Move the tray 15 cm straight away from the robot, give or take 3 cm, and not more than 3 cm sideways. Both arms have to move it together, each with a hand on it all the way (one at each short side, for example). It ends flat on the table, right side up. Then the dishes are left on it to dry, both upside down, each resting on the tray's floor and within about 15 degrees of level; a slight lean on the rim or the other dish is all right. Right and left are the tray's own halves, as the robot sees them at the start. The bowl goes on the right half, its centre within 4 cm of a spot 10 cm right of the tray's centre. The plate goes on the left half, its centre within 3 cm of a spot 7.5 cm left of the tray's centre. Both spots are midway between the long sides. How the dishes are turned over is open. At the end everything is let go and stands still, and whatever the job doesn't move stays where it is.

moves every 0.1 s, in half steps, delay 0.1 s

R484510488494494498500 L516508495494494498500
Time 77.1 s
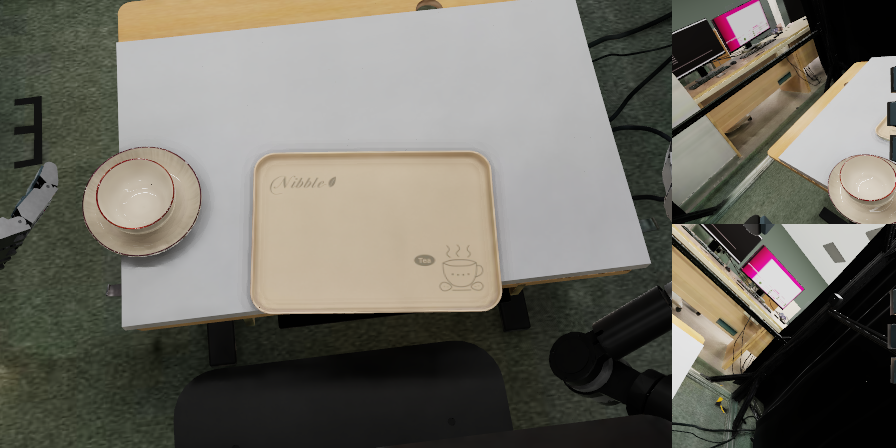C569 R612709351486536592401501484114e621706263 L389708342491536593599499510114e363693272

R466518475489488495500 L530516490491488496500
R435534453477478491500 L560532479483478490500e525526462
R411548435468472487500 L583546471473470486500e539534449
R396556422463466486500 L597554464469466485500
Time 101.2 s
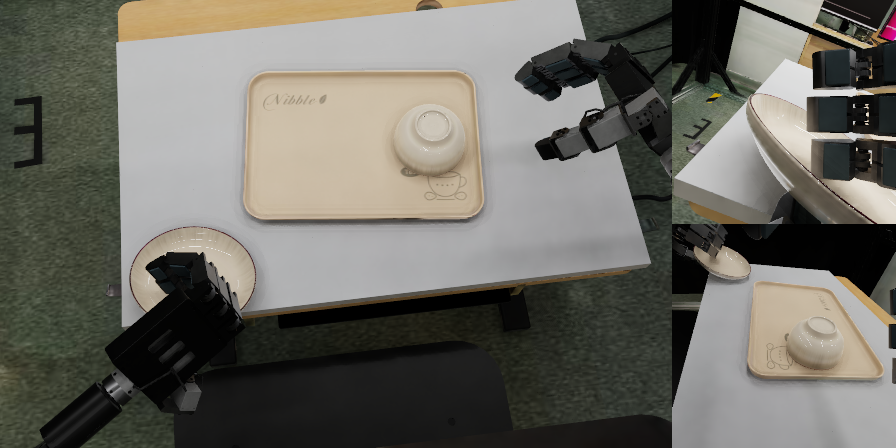C569 R572740374422555470485437424114e660693274 L446782326455567560531449580000e413704229

L502492501
L500494500502500501496
hold
hold
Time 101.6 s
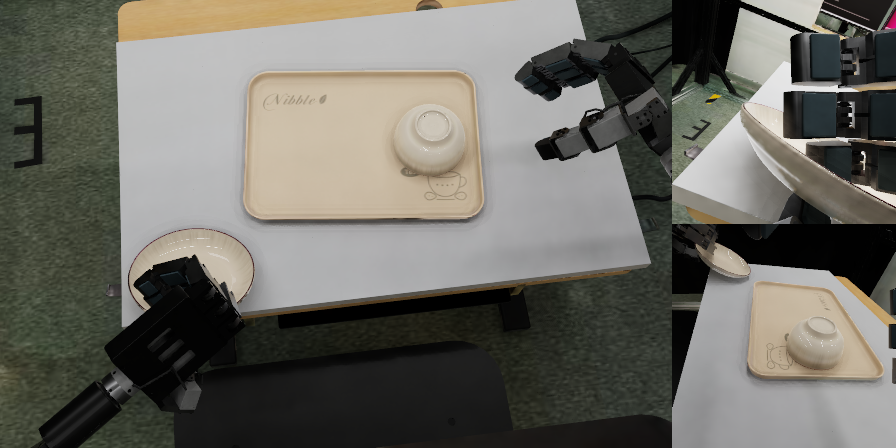C569 R572740374422555470485437424114e660693274 L446781325455567560531449580000e414704228

hold
hold
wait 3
L503496502494496495500
L505490506490494490500
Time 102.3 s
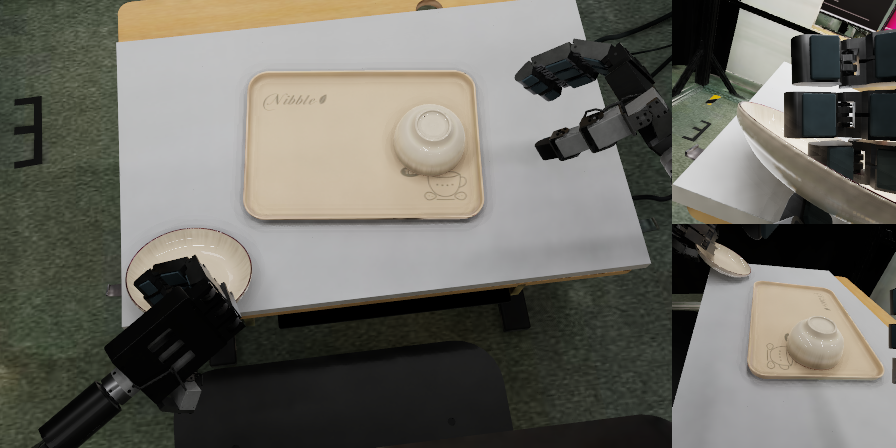C569 R572740374422555470485437424114e660693274 L446780326455568558530450581000e415704227

L512478511483490483500
L515470513476486475500
L524462522472482470500
L532456531471482469500
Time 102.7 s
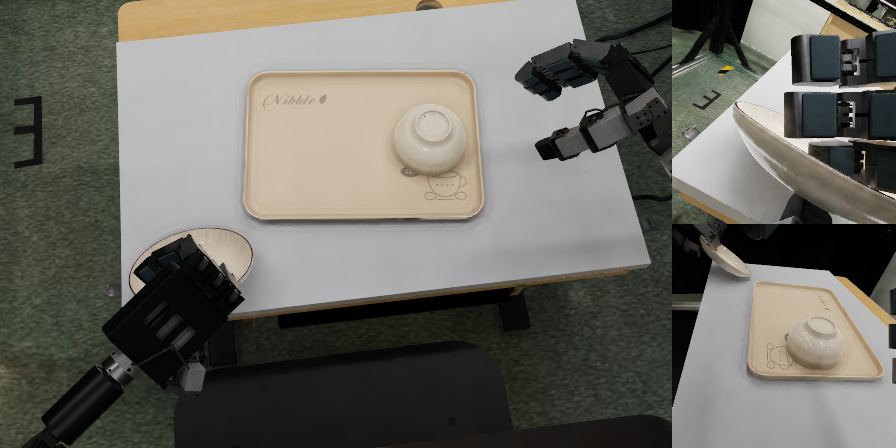C569 R572740374422555470485437424114e660693274 L449775328464584540513462591000e419702224

L544450542470482470500
L552446548471482472500
L556442553472482470500
L557442554472482470500
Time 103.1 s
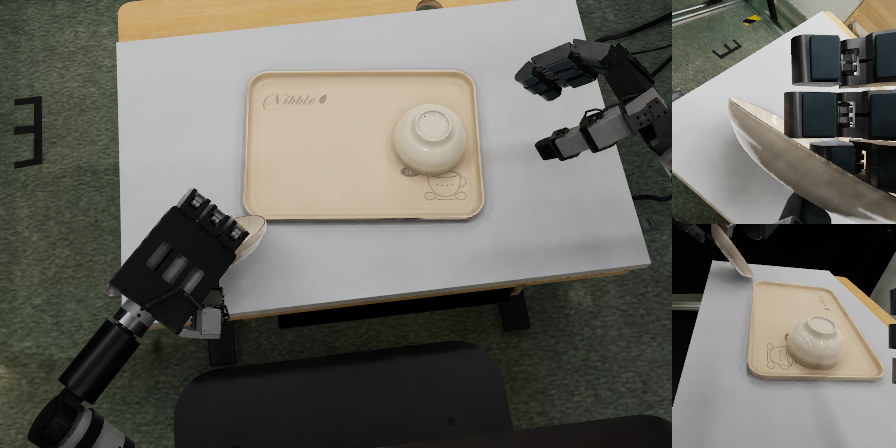C569 R572740374422555470485437424114e660693274 L460765337481597515493483598000e428700224

L561450559473482473500
L563458560473482473500e521500542
L567466564473484473500e516502553
L569474565474484474500
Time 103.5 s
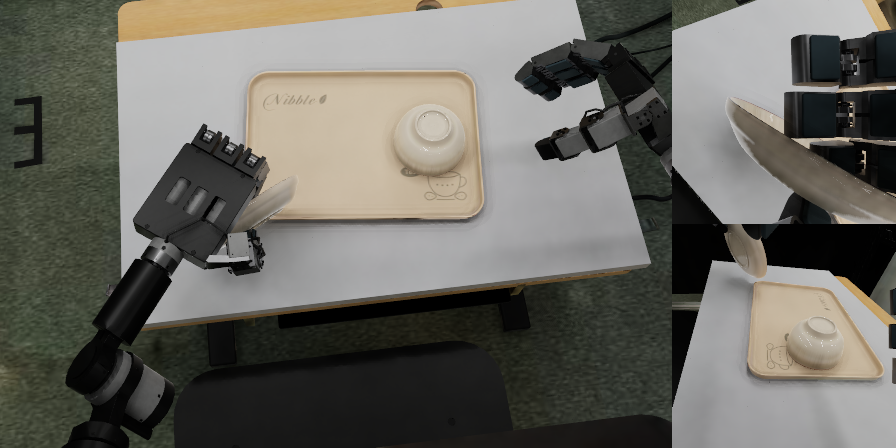C569 R572740374422555470485437424114e660693274 L473755350502600494479507598000e435698232

L569476568476484472500
L571476566474484471500e528492574
L569478565474484474500e525488575
L566482563476486475500
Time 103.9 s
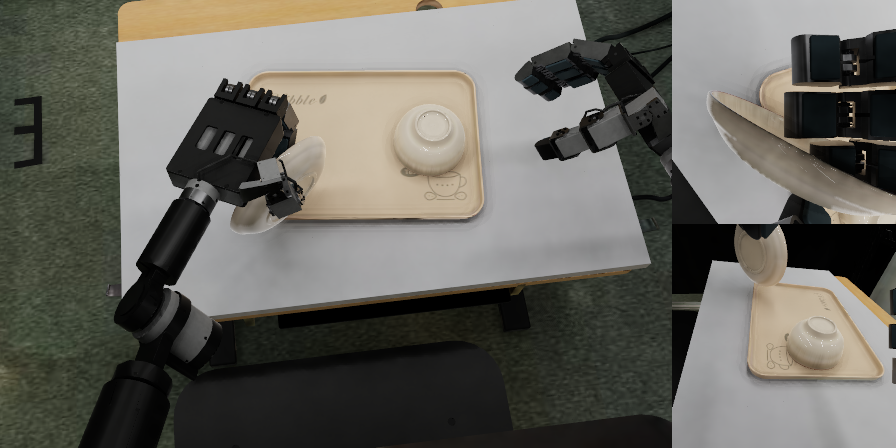C569 R572740374422555470485437424114e660693274 L488752363522594476471530591000e441696247

L564486559477486474500
L561490556479486475500
L557494551478486476500
L555492550479488478500
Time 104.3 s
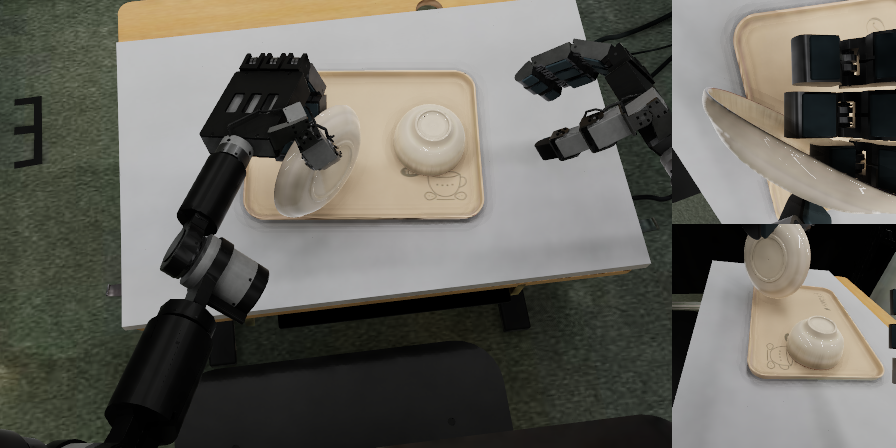C569 R572740374422555470485437424114e660693274 L500751373541584464470550581000e450688262

L540492537486492482500
L530490524492494487500
L513494512496496495500
L506494505
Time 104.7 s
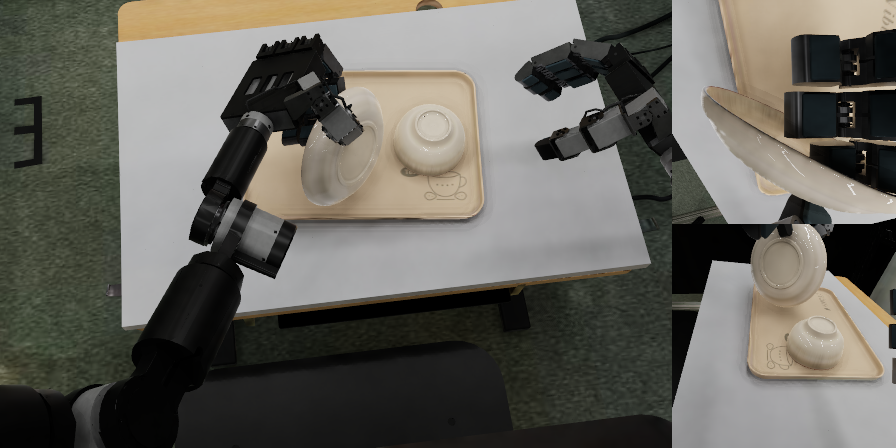C569 R572740374422555470485437424114e660693274 L506751379549577460470558576000e456681271

Le493506500
Le491508499
hold
hold
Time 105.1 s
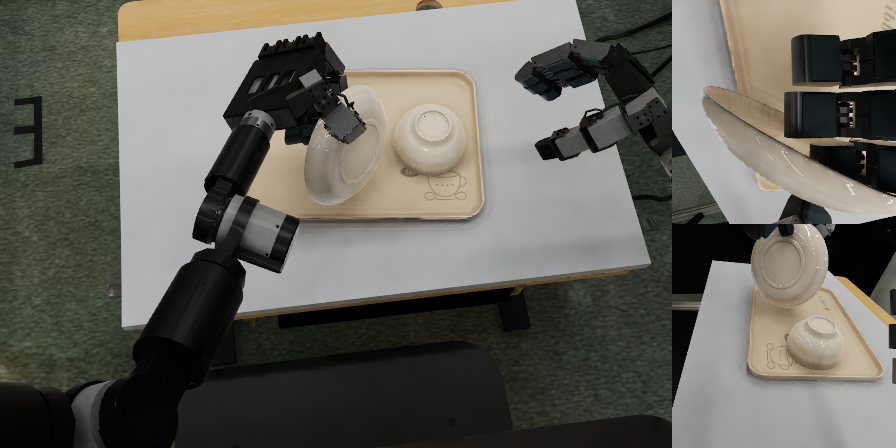C569 R572740374422555470485437424114e660693274 L506750379550577460470559575000e455681272

hold
hold
hold
hold
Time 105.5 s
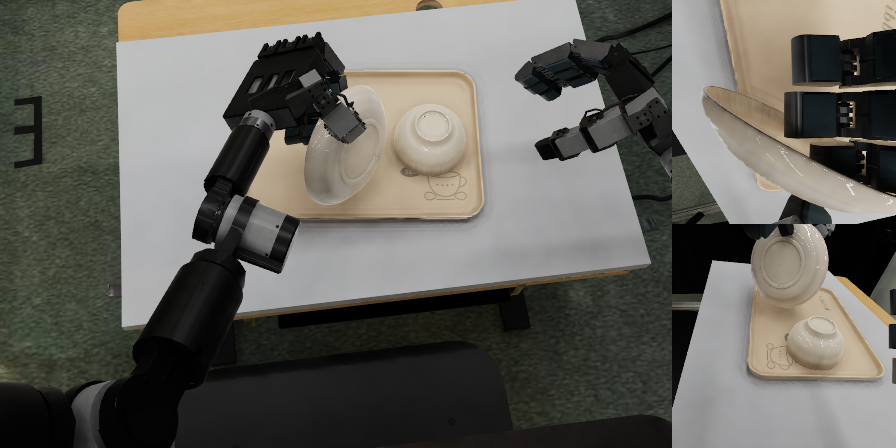C569 R572740374422555470485437424114e660693274 L507750379550577460471559576000e455681272

hold
hold
L502506504500504500500
L504512508500506500500
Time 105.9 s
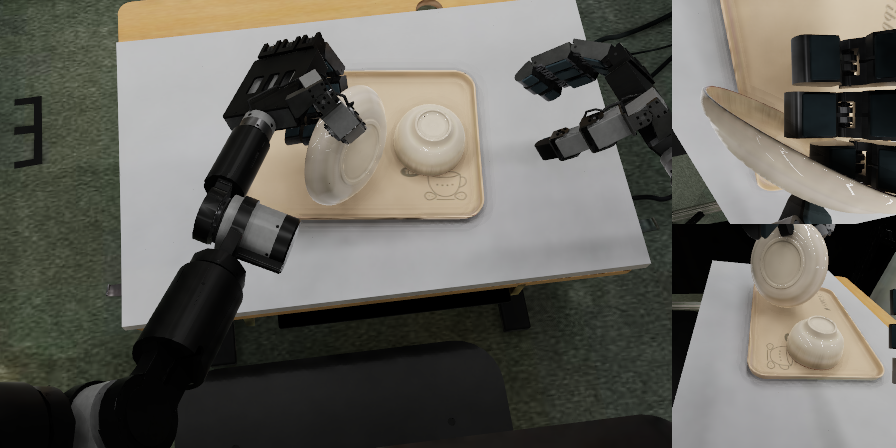C569 R572740374422555470485437424114e660693274 L507751379549577459471559576000e454681274

L505522514502512501500
L508528516502516501500
L504526515503512502514
L503520512503506500506
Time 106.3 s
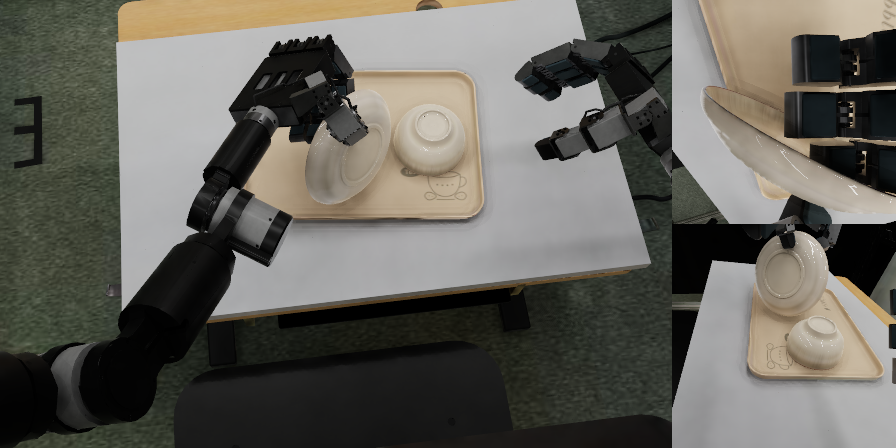C569 R572740374422555470485437424114e660693274 L508757381545578456478558579008e450681282

L503510507501502498506
L496504505500500500508
L486498499500500497513
L478496496499500494509e473538473
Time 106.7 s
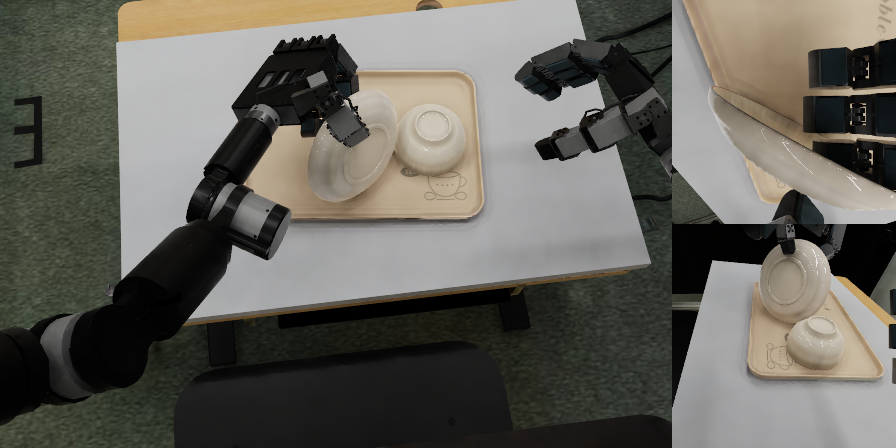C569 R572740374422555470485437424114e660693274 L508756383547577456480558579021e446681285

L467500491500500497512
L463496490498500496509
L458498489500500500516
L454502489503498502514
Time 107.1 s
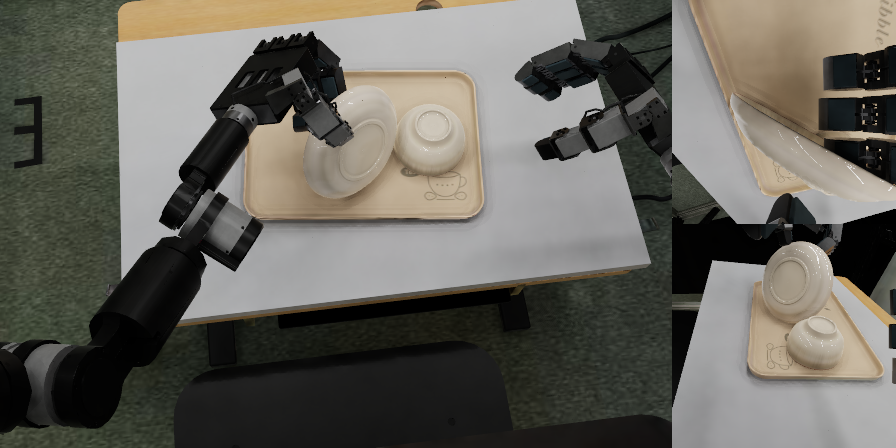C569 R572740374422555470485437424114e660693274 L501755381550575456481559579042e440689278

L454504489505498506519
L454506492506496509514
L467506494504496505510
L479504495502498504505
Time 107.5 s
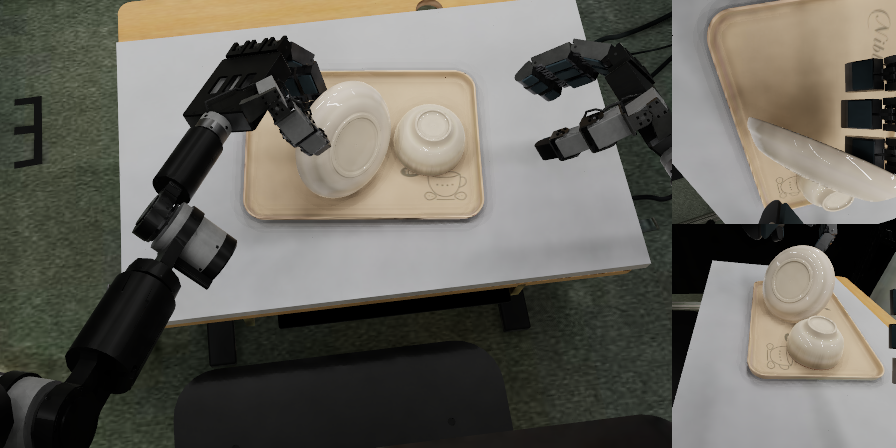C569 R572740374422555470485437424114e660693274 L492755380548578460477555580066e434694273

L488502496
L497502498
hold
hold
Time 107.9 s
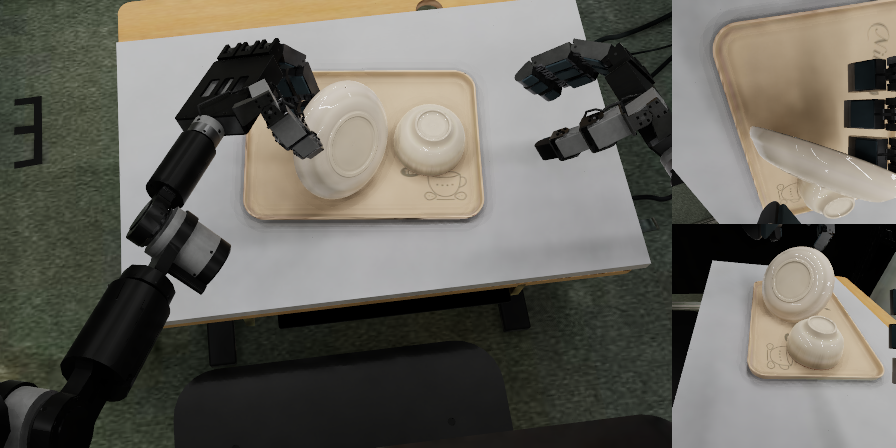C569 R572740374422555470485437424114e659693274 L491755379547579460476555580067e434695271

hold
R487508491505494494500 L497502500
R473518483508488486500
R447534464516476472500 L497502500502500501505
R426544452520468462500 L494504501502500501505
R415550443523464458500 L493504500
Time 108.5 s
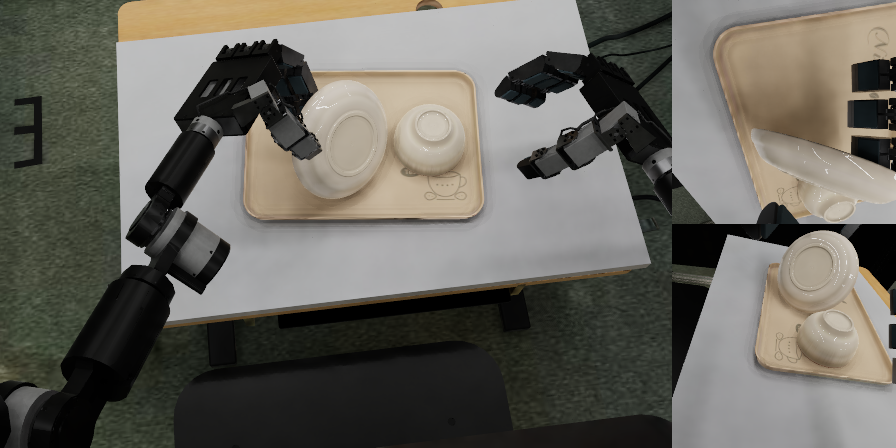C569 R562747367440572466486448416114e657694276 L490756380546580461476554581071e434695271

R409552441526462454500 L492504501502500501505
R407554440526460454500 L492506501500498503508
R406552439525460456500 L493504500500498503500
R414552445523464458500 L493506500502500501505
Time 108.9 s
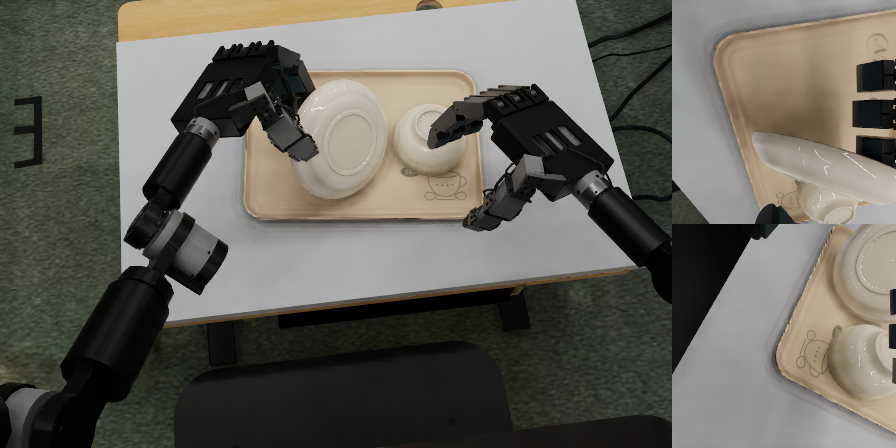C569 R543759355479593470498469405114e648699280 L489757380546580462475553581078e434695271

R418554450523466462500 L492506501
R435560470514476473500 L493504503502500501500
R451564489509486484500 L494504501
R466562505505494494500 L494504501502498501507
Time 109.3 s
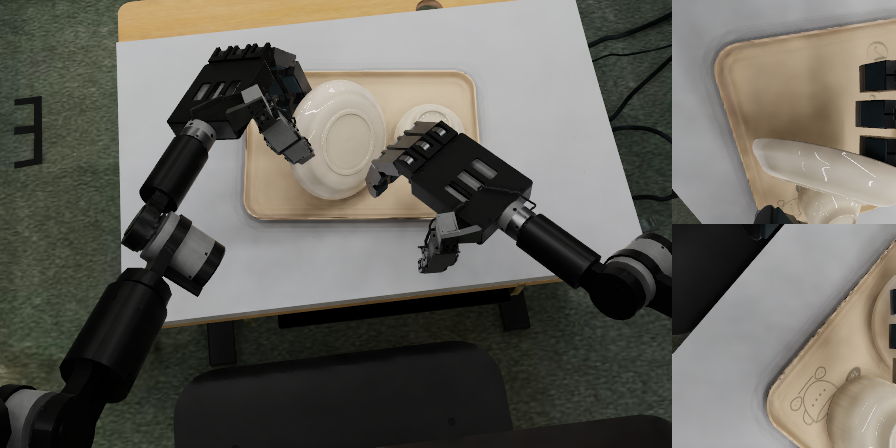C569 R530772347504598479510478403114e636703283 L487758380544581462474552581081e434695271

R475560511 L492506501502498504507
R481546516 L488508503500500503500
R482532514 L484510505499502504500
R485518511 L479516509500502510507
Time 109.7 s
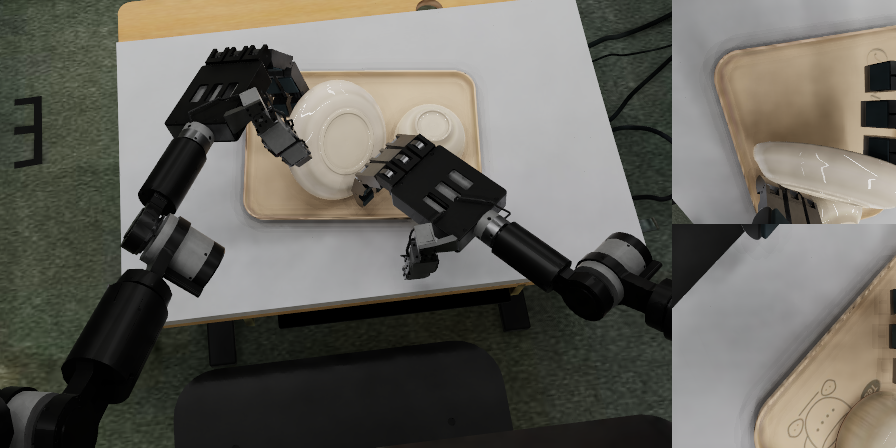C569 R526782350504598479511479403114e628704289 L484761380542583463472551581088e434695271

R486508509 L477520511502502511506
R491504506 L475526511501506513500
R492500504 L472532512500508517500
R493500503 L471534513504508522508
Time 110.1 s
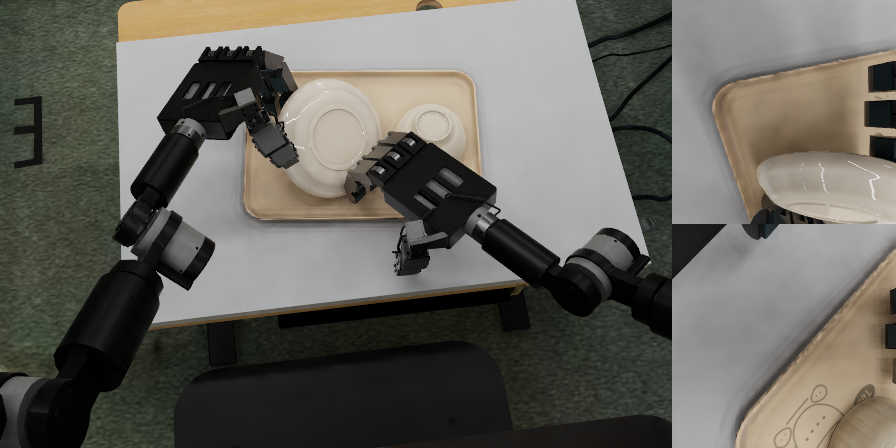C569 R524783352504598480511479403114e625704291 L479766382531587462470547583093e432694276

R495500504 L473534513506510522507
R498500503 L479532512506512522500
R497500500 L479530512507512525500
R497500500 L481526513508512523505
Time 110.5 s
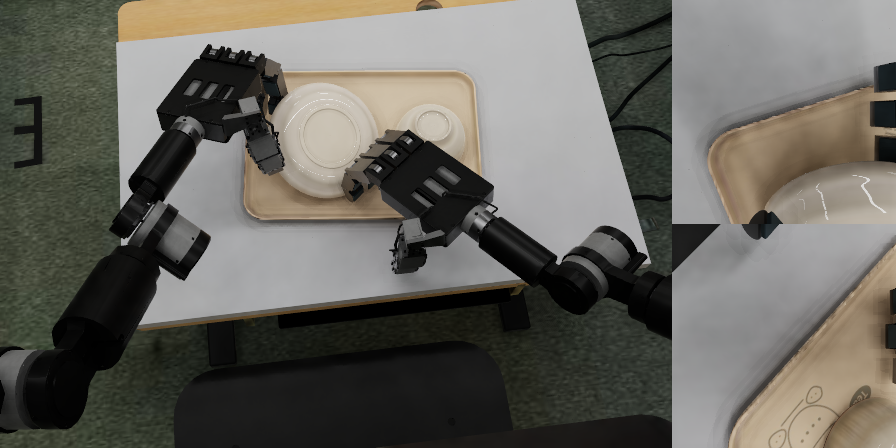C569 R523783352504598480511479403114e624704292 L473774384511593464470537588099e432691282

L482522511508510520500
L481514513505506516500
L478508514503504510500
L478502514
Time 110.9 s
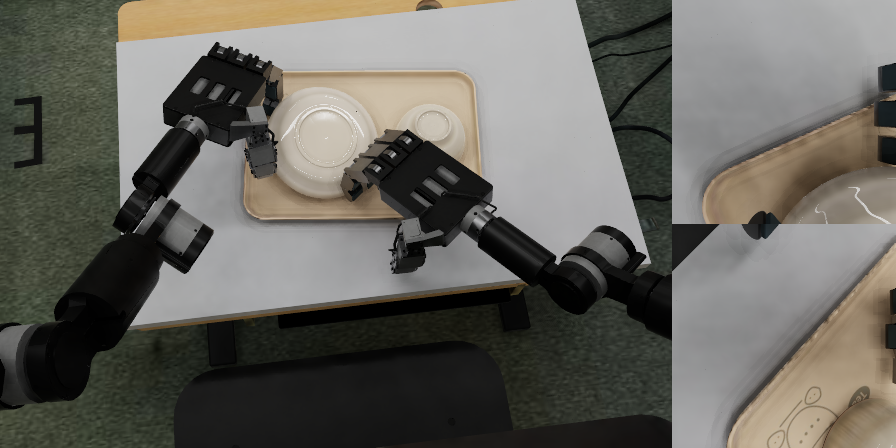C569 R523783352504598480511479403114e624704292 L470778387498595468471530591103e432689287

L477498515502502504500
L483498510
L488500506
L492500504
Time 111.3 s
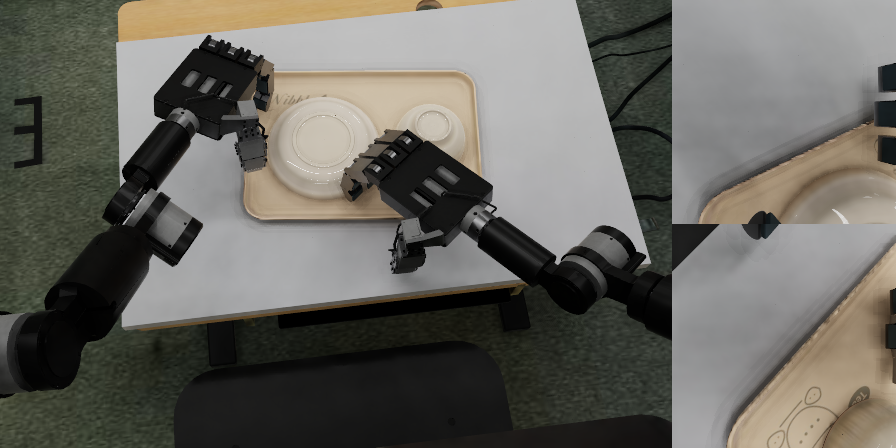C569 R523783352504598480511479403114e624704292 L466777388496595468471529591103e430688289

hold
hold
hold
R504492498 L497492498
R506484495 L495482496
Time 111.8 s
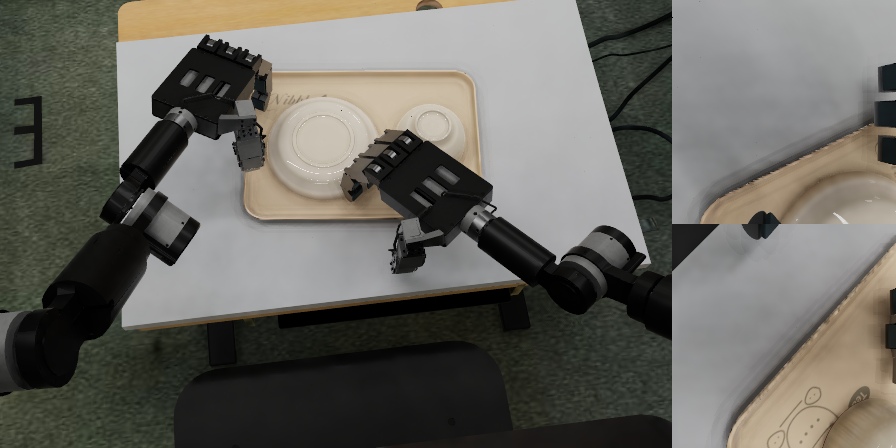C569 R522783352504598479511479403114e626704291 L466776389497595469471529591103e428690287

R513456489 L489468492
R521436485 L483454490
R534422490496506505500 L495452486503502502500
R545416493493508510500 L507456483503504502500
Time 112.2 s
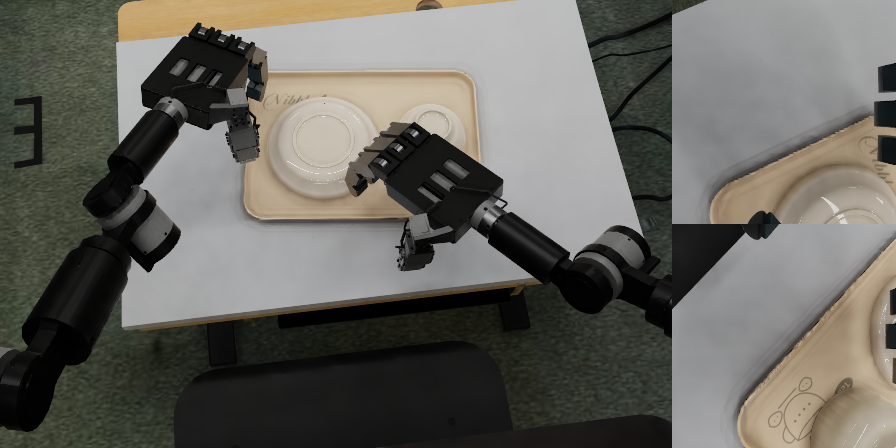C569 R526770350503598479510479403114e633703285 L464767388498595469471529591103e422696280

R565424515485520524500 L538462475504506495500
R580438533480530535500 L553466474506508495500
R594448548478536541500 L570468469505510489507
R596450555475538544500 L574468470505510489507
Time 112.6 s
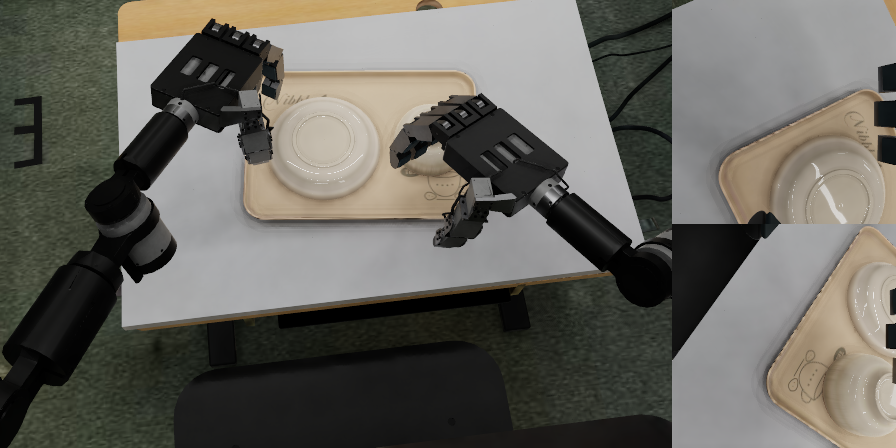C569 R541755356475591468498467406114e646700279 L475759382501596473477527594108e418699274

R598452559474540546500 L577468469505508489500
R598452556474540546500 L578466470505508489500
R594454554477536542500 L576468471505508489506
R590458550478536541500 L570470472505508489506
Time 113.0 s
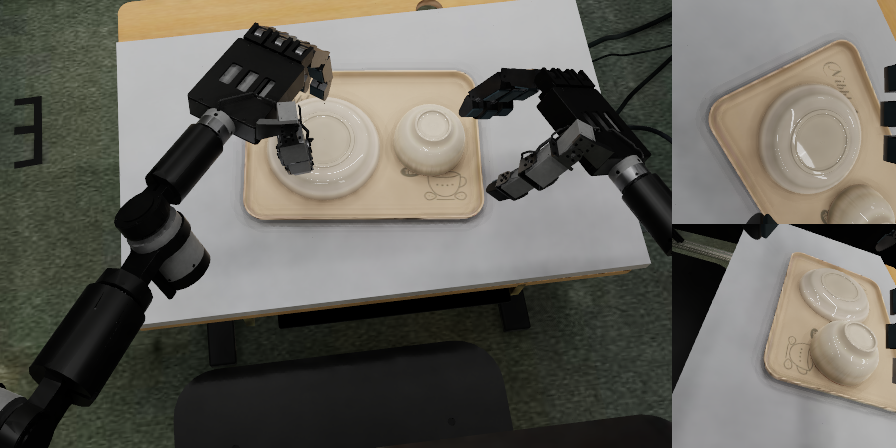C569 R561745367437569465488447416114e656695276 L491752376506597477485524596113e425699270

R565470537483526530500 L552478479504506491500
R542480523488516521500 L535486486502504494500
R522490511493508510500 L517494493
R506498502 L504498498
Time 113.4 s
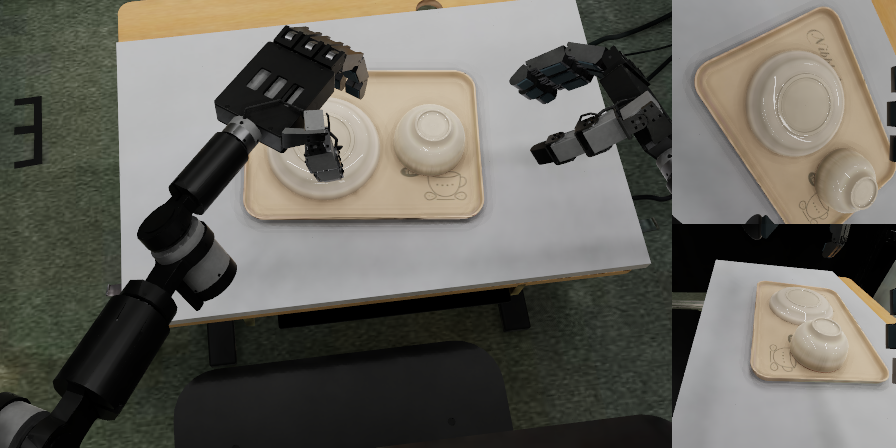C569 R571740374422555470485437424114e659693274 L499749373510597478489523597114e430698267

hold
hold
hold
hold
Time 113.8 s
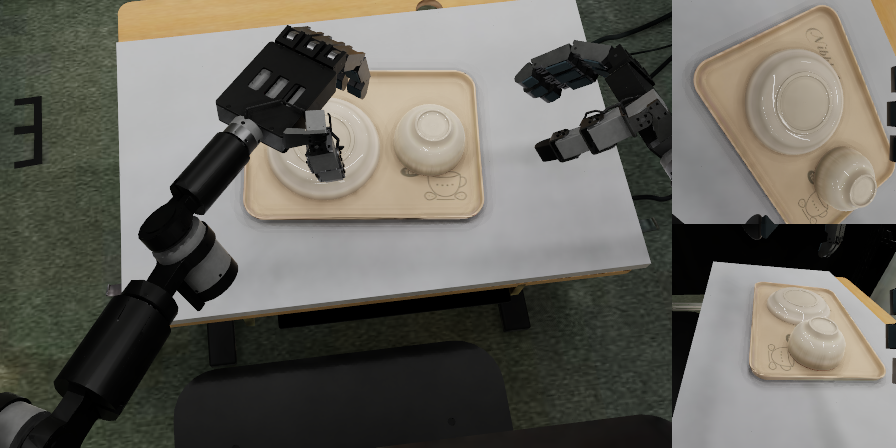C569 R572740374422555470485437424114e660693273 L499749373510597478490523597114e430698267

hold
hold
hold
hold
